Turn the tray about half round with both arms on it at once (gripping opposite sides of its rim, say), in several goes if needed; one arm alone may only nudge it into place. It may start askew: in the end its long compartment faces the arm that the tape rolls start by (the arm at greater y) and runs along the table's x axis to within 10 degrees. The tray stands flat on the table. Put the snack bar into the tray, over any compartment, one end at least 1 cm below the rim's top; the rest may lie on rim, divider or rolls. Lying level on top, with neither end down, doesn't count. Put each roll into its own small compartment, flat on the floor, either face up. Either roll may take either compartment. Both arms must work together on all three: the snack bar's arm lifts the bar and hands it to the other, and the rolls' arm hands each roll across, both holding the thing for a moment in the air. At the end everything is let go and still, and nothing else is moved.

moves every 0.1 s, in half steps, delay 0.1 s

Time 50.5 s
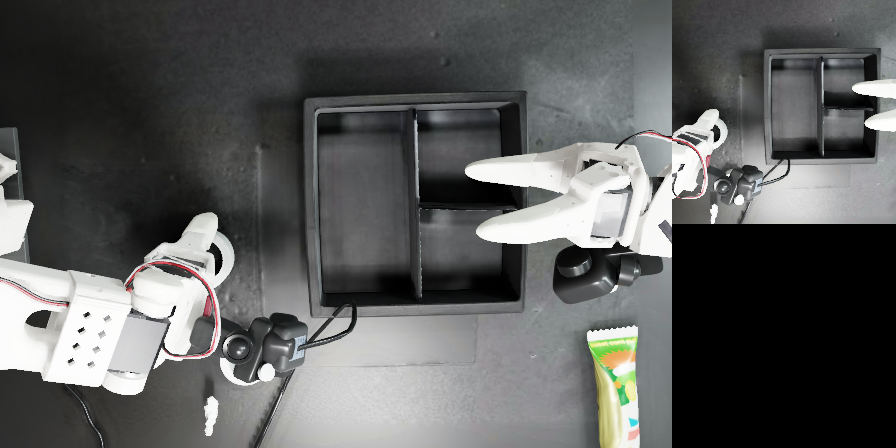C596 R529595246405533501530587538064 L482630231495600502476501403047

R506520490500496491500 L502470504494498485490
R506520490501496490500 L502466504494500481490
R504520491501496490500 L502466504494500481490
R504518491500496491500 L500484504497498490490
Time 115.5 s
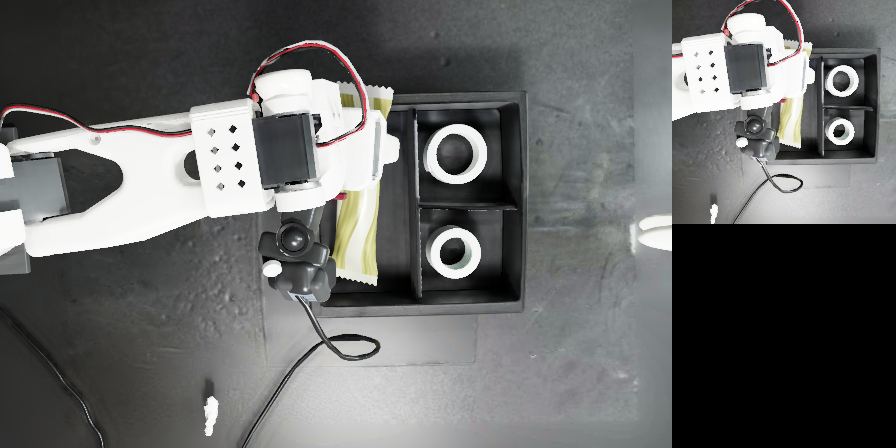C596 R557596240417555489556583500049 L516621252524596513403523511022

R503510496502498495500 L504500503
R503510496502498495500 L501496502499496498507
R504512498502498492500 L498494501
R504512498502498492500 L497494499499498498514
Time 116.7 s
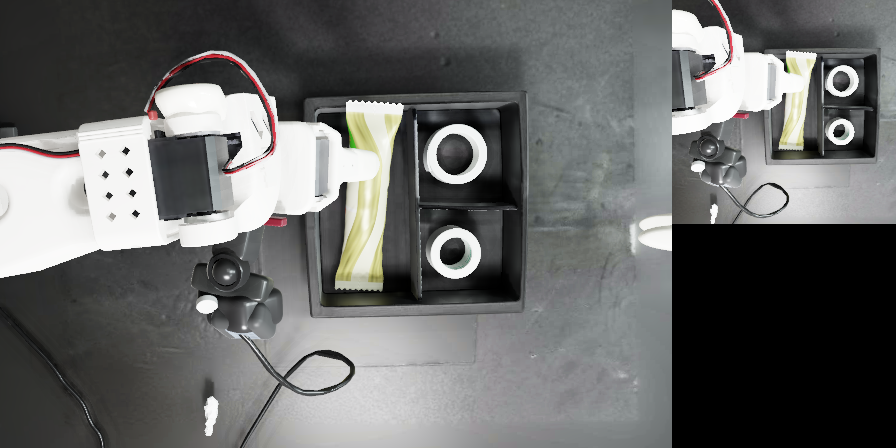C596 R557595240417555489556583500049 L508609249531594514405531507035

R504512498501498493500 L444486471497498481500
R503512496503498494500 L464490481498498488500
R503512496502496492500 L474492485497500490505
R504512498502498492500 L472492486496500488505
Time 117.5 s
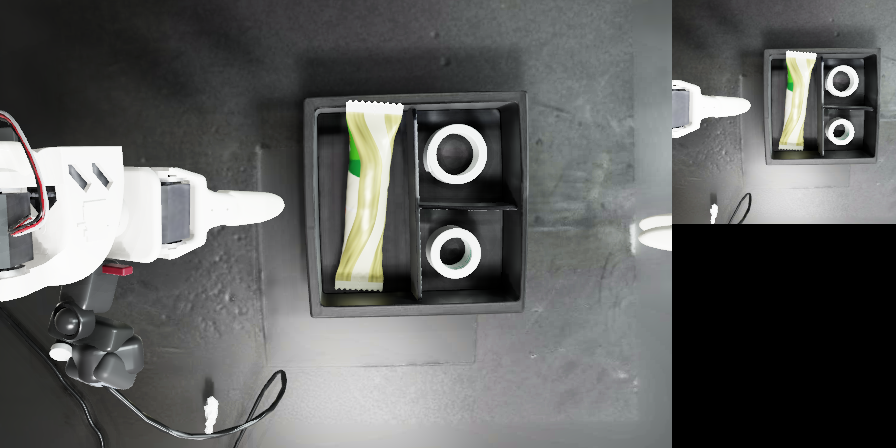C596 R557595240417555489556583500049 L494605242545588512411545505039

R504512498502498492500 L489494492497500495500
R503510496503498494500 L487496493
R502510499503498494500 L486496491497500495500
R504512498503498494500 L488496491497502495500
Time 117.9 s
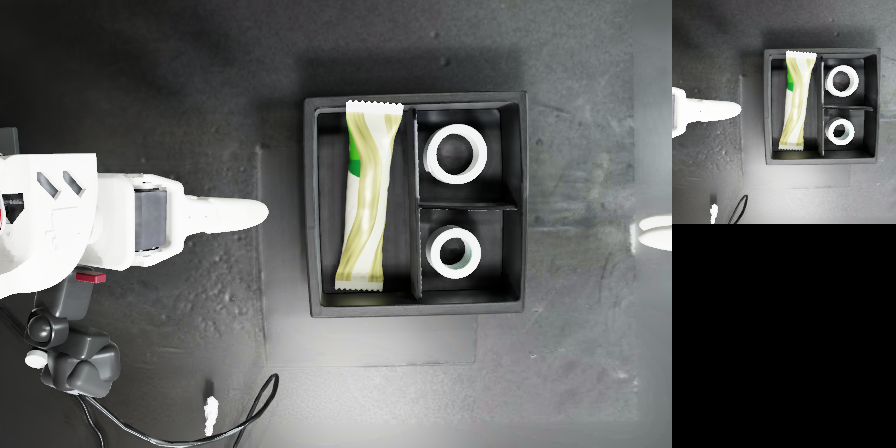C596 R557595240417555489556583500049 L492604241549586511413549505039

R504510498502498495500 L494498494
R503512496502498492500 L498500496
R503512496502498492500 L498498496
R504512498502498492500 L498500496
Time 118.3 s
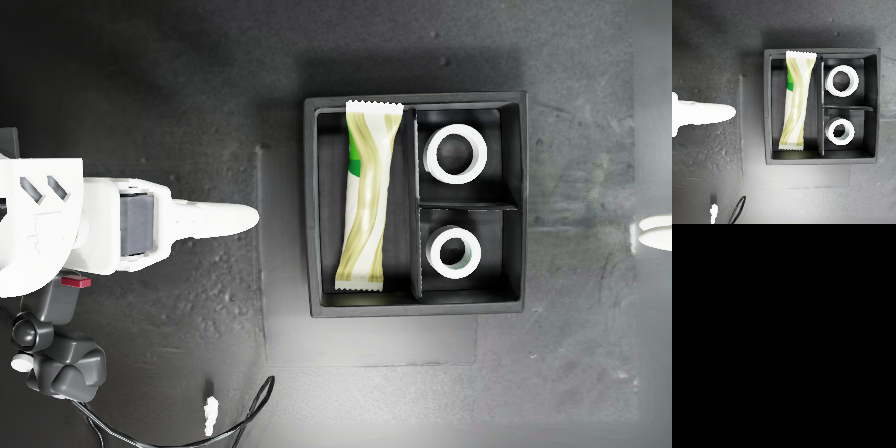C596 R557595240417555489556583500049 L491604241551586511414550505039

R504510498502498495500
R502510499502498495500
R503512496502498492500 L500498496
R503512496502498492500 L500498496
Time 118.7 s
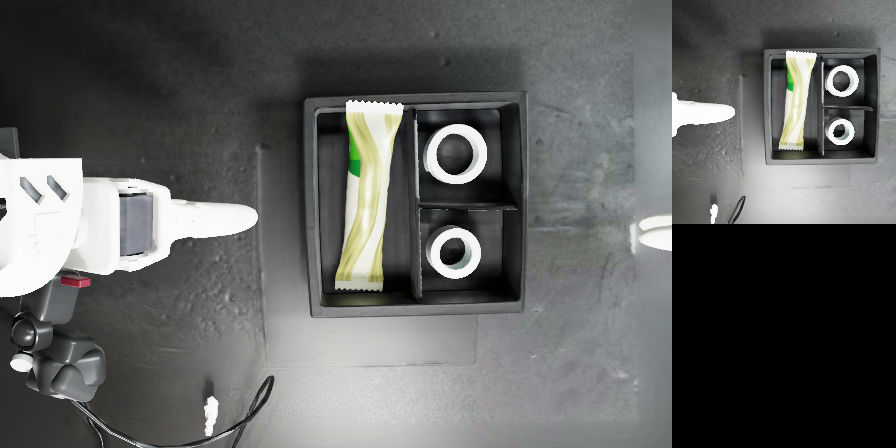C596 R557595240417555489556583500049 L491604241550586510414550505039

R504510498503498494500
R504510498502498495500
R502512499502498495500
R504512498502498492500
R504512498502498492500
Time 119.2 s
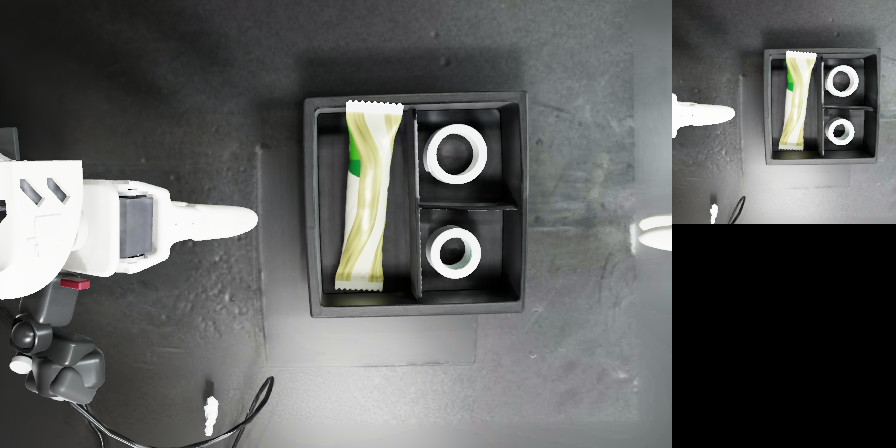C596 R557595240417555489556583500049 L491604240550586510414550505039

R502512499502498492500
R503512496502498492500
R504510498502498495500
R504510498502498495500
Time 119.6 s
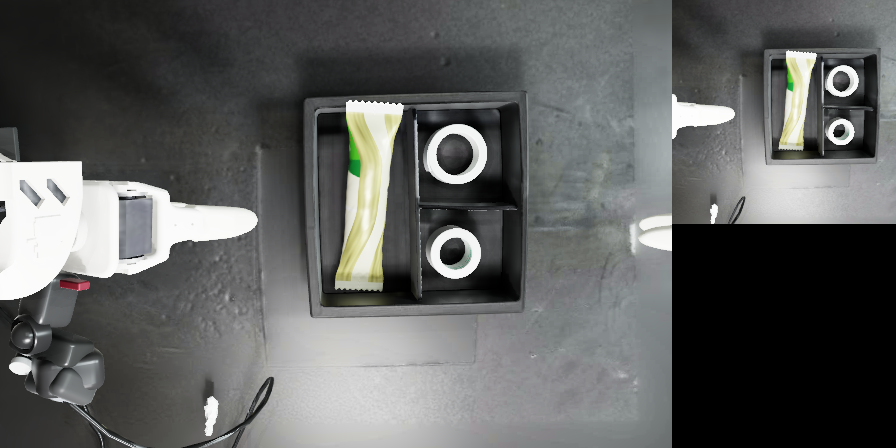C596 R557595240417555489556583500049 L491604240550586510414550505039

R503512496502498492500
R503512496502496492500
R504512498503498494500
R504510498502498495500
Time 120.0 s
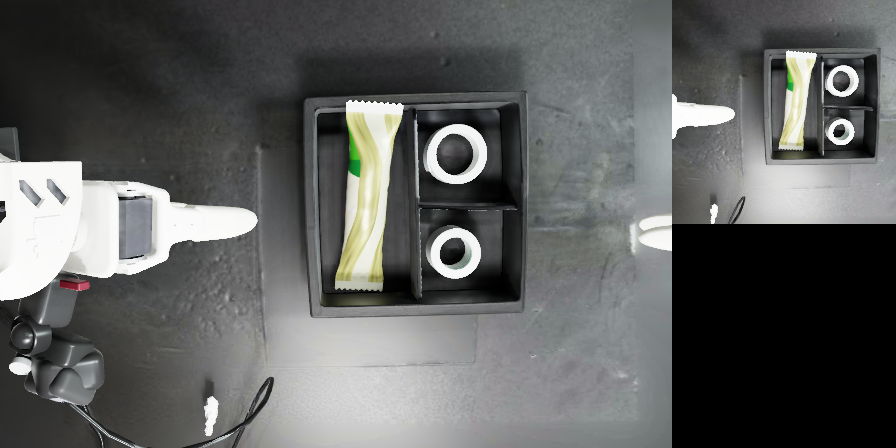C596 R557595240417555489556583500049 L491604240550586510414550505039

R503512496502498492500
R502512499502498492500
R504512498503498494500
R504510498502498495500
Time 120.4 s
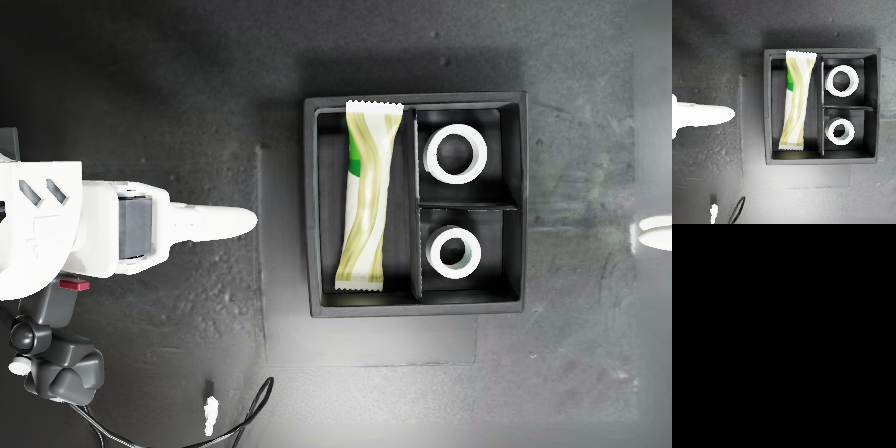C596 R557595240417555489556583500049 L491604240550586510414550505039

R502512499502498492500
done
